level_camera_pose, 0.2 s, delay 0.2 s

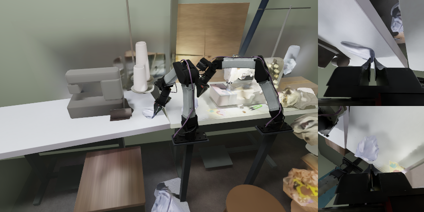R 262 638 1059, -50 86 1, 73 42 54, 0. L -30 746 1002, -33 94 -1, 85 29 -44, 9. Camera 767, -1 57 82, 100 1 0
R565659515450586501573542554000 L493686500467594499585529456009

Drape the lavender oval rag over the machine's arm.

R573672519460591500573532560000 L493686500467594499585529456000
